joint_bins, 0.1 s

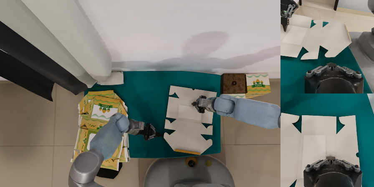R joints 32 73 -108 84 78 -22 -7, 473 -3 11, 11 30 -95, 99 -16 7, 0. L joints -11 -32 92 -81 -47 -22 49, 296 179 21, -23 -74 -63, -97 15 18, 0. Camera 339 294 1400, 14 0 -99, 0 -100 0

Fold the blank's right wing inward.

128 128 128 128 128 128 128 0 128 130 123 125 129 132 131 0
